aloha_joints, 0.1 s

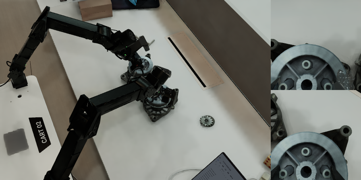R joints 18 124 106 -33 -13 -17, 527 -93 111, 48 39 -78, 62 -78 -1, 63. L joints -26 125 105 -32 -13 -14, 530 88 115, 63 -9 -77, -13 -99 1, 63. Camera 96 -806 1182, 26 56 -79, 91 -42 0
[-0.458, 2.173, 1.840, -0.552, -0.220, -0.251, 0.70, 0.313, 2.172, 1.845, -0.580, -0.220, -0.289, 0.70]

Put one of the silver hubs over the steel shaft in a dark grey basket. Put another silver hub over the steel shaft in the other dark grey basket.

[-0.461, 2.180, 1.832, -0.547, -0.230, -0.258, 0.24, 0.313, 2.178, 1.841, -0.579, -0.216, -0.286, 0.25]
